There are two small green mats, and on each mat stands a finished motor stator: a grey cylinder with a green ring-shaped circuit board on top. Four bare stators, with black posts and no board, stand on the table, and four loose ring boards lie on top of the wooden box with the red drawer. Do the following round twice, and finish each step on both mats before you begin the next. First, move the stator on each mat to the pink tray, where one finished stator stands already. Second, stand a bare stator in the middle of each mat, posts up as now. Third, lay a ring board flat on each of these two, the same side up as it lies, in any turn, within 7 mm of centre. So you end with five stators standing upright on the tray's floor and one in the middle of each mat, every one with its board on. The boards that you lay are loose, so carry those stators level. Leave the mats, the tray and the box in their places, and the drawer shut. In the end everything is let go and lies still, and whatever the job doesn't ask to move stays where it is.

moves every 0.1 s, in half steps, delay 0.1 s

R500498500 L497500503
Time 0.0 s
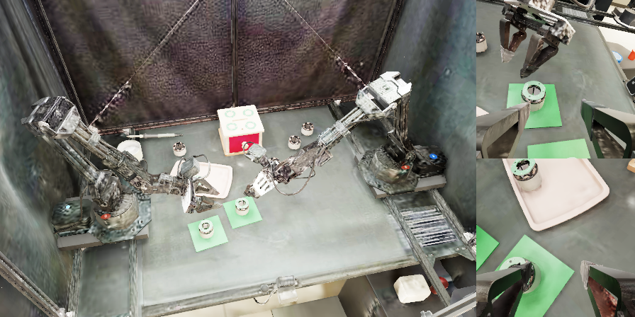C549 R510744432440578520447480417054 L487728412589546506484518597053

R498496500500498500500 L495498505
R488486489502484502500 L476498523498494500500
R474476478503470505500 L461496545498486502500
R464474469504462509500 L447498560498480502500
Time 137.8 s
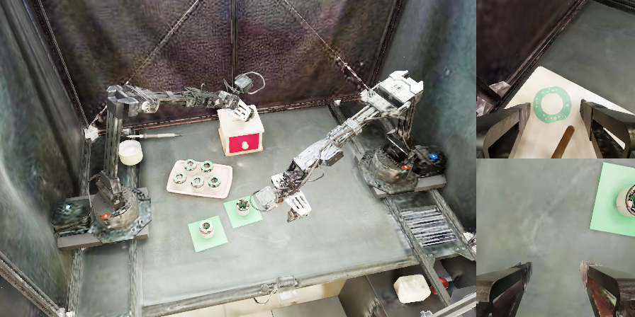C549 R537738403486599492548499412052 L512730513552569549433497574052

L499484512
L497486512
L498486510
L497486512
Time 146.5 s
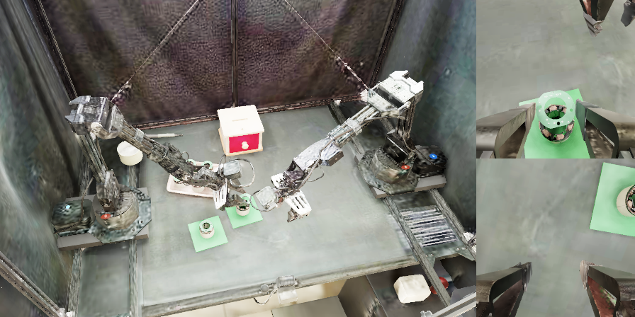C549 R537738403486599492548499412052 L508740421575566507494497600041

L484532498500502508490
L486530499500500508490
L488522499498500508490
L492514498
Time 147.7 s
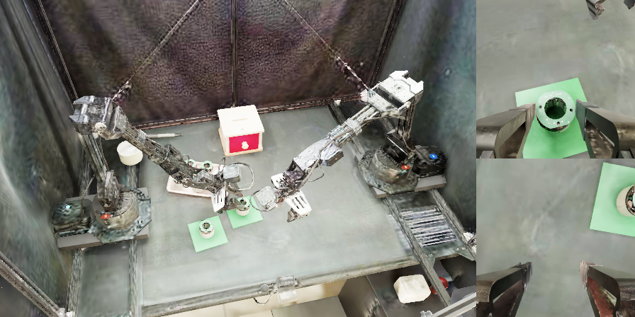C549 R537738403486599492548499412052 L506744421572569506495497600043

L502498500502500498509
hold
hold
hold
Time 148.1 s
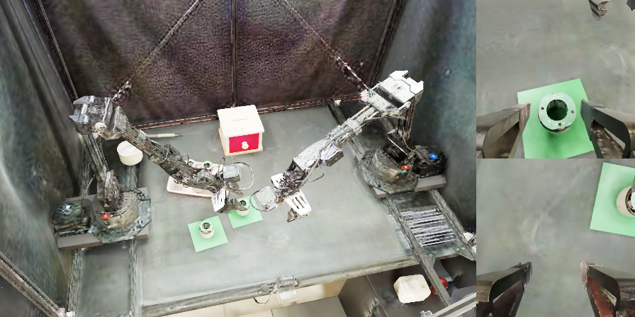C549 R537738403486599492548499412052 L506744421572569507494497600052

L501488496
L500478500
L482456496
L468438495
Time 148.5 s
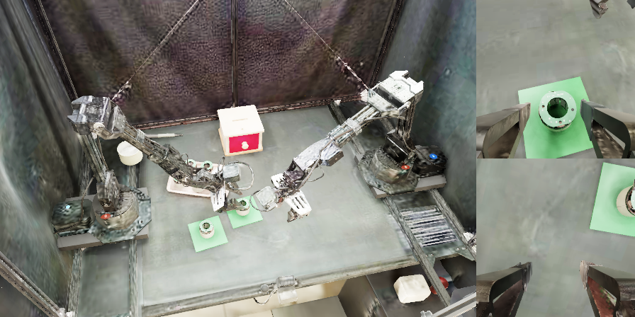C549 R537738403486599492548499412052 L505743421572570507494497600052

L452442493
L448458492
L452470493
L461478493
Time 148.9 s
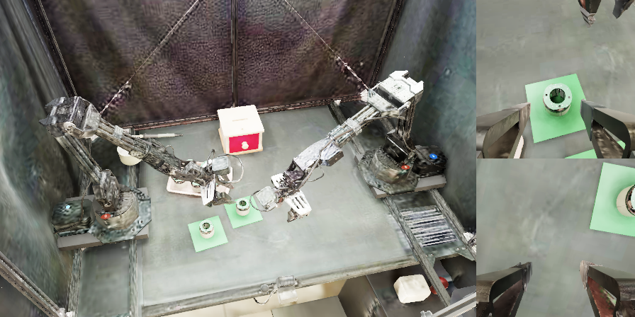C549 R537738403486599492548499412052 L497734421572569507494496600052

L468484495
L472488496
L478490497
L482492496
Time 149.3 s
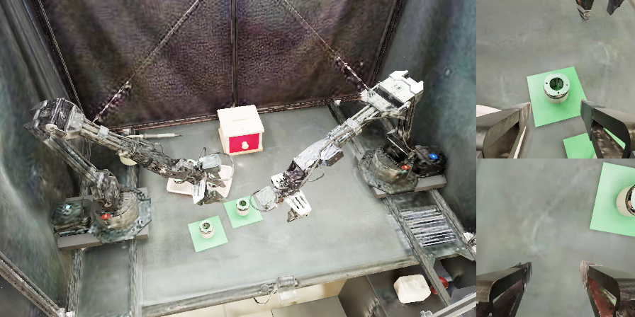C549 R537738403486599492548499412053 L491732420573569506494497600052

L488494497
L490494498
L488496497
L486492499
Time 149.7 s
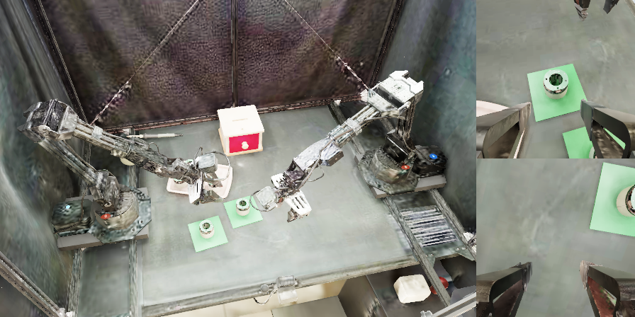C549 R537738403486599492548499412053 L489731420573568506495497600052

L488494499
L494496499
hold
hold
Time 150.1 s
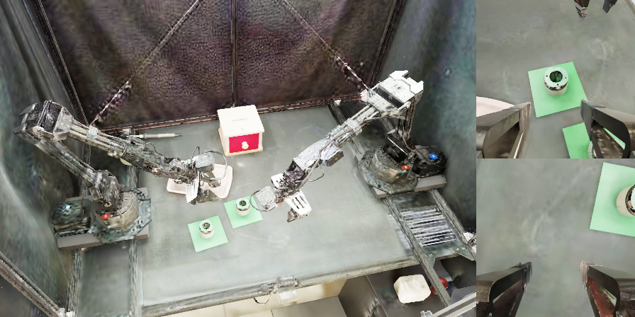C549 R537738403486599492548499412053 L487730420573568506494497600052

hold
hold
hold
hold
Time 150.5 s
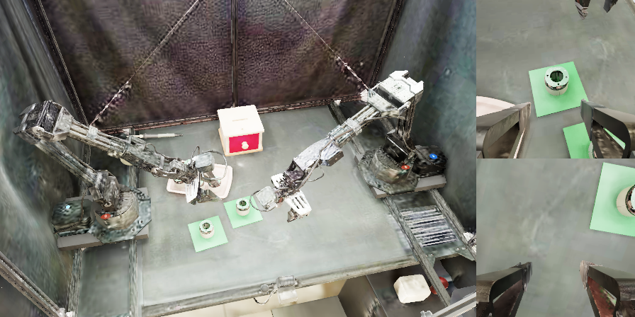C549 R537738403486599492548499412053 L487730420572569507494496600052

hold
hold
hold
hold
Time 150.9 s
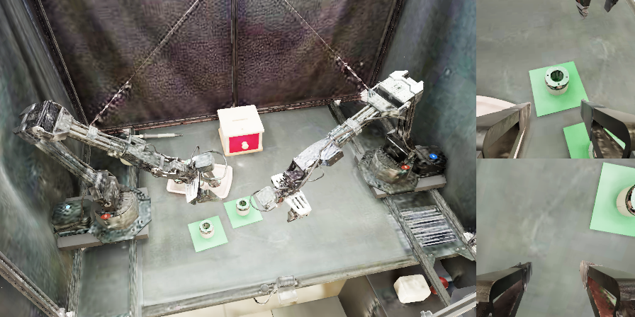C549 R537738403486599492548499412053 L487730420572569507494496600052

hold
hold
hold
hold
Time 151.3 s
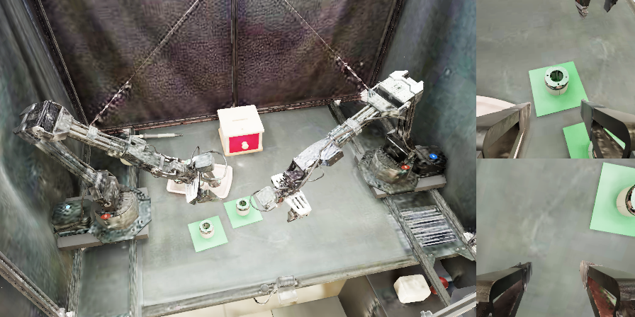C549 R537738403486599492548499412053 L487730420572569507494496600052

hold
hold
hold
hold
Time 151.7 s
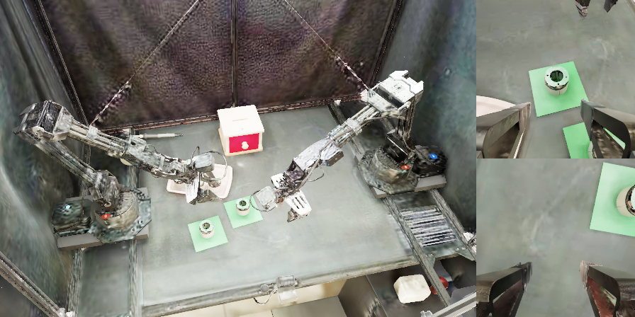C549 R537738403486599492548499412053 L487730420572569507494496600052

hold
hold
hold
hold
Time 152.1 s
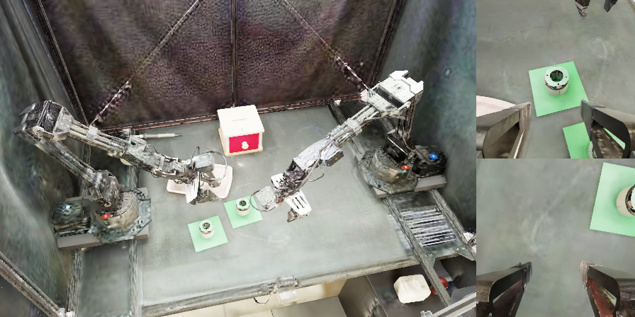C549 R537738403486599492548499412053 L487730420572569507494496600052

hold
hold
hold
